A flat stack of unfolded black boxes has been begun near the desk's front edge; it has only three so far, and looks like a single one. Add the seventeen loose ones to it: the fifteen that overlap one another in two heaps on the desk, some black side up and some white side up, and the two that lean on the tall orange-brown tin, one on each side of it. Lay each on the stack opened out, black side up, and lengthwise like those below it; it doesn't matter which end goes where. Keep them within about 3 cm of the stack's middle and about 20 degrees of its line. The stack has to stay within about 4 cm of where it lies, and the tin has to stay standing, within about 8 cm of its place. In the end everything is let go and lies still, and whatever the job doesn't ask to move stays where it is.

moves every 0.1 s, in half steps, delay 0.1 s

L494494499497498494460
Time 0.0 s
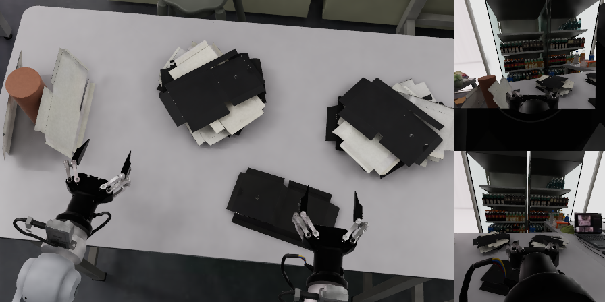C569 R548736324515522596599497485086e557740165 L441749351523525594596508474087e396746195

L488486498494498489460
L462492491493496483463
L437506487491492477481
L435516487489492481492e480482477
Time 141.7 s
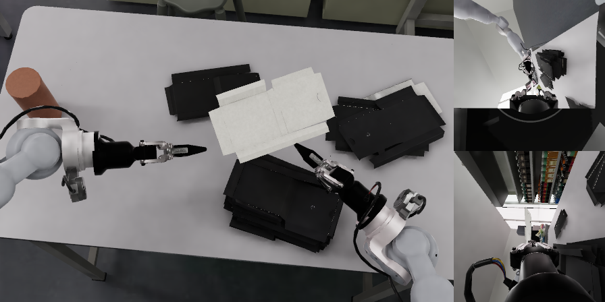C569 R531733345424482563490598516000e602721211 L490727339598514511483593532035e359692269

Re514480510 L515488544505512507500
Re518474513 L513490532505512507500
R496504499 L527498516503508504500e526482541
R498502498 L542504510e524480537
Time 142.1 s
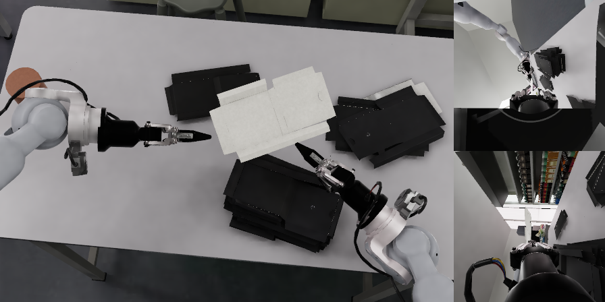C569 R532733345424482563491598517000e604719212 L493724345598518503482592536035e365692277

L542512500500502502493
Re516476512 L538512498500502502493
Re516476512 L521506503500500500466
L508504501500500500470
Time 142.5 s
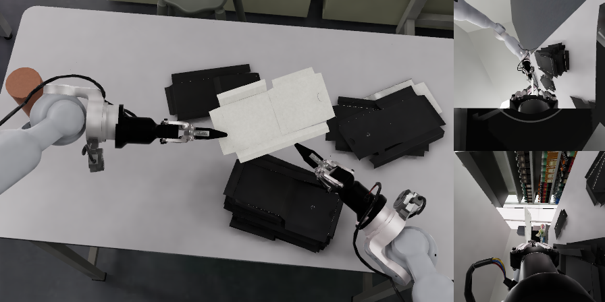C569 R531733345424482563491598516000e605717213 L500726345598518502483592536020e368690281

L500504502500500500481e501492504
Le501492504
hold
hold
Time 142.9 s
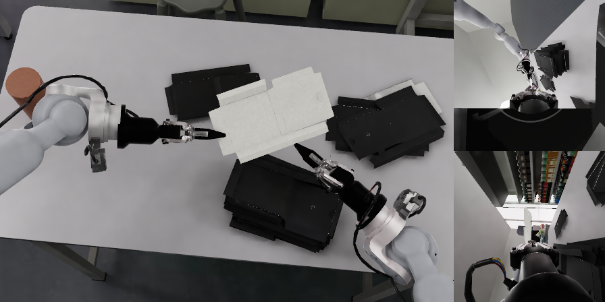C569 R531733345424482563490598516000e606716213 L500727345598518502482592536001e369690282

hold
hold
hold
hold
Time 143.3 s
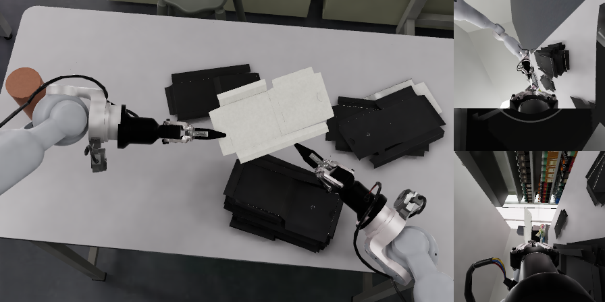C569 R531733345424482563490598516000e606716213 L500726345598518502482592536000e369690282

hold
R500502500500500500526
R500502500500500500526
R498500500500500500521
R498498500500500500506
hold
